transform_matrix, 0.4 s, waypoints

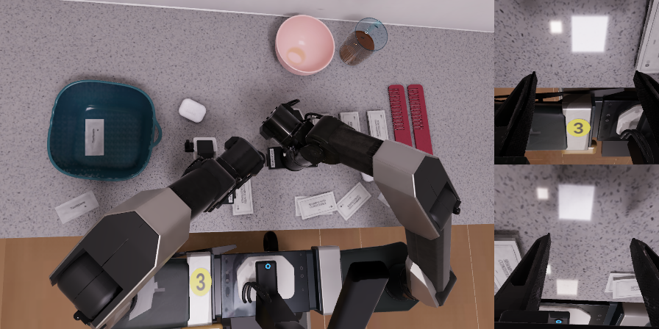R 270 -39 47, 0 0 -100, 5 -100 0, 66. L 196 148 90, 1 0 -100, 2 -100 0, 84. Camera 152 197 857, 14 -18 -97, -2 -98 18
right matrix: 0.999 0.051 -0.002 0.270 0.051 -0.999 0.003 -0.039 -0.002 -0.003 -1.000 0.047; gripper: 0.066
left matrix: 1.000 0.023 0.011 0.196 0.023 -1.000 -0.004 0.148 0.011 0.004 -1.000 0.090; gripper: 0.084

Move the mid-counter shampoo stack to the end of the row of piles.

right matrix: 0.998 0.060 -0.002 0.232 0.060 -0.998 -0.005 0.014 -0.002 0.005 -1.000 0.047; gripper: 0.071
left matrix: 1.000 0.016 0.007 0.191 0.016 -1.000 -0.003 0.194 0.007 0.003 -1.000 0.106; gripper: 0.094
